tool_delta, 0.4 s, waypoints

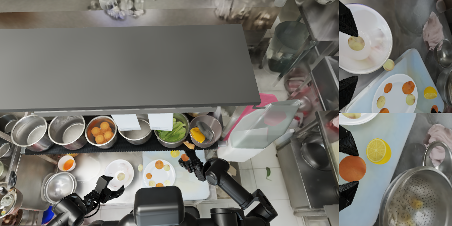R 99 1338 359, -26 81 52, 89 -1 45, 48. L -286 1273 202, 35 77 53, 83 0 -55, 72. Camera 1411, 0 90 45, 100 0 0

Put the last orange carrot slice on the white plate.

R472410482489492484495 L500500500500500500501
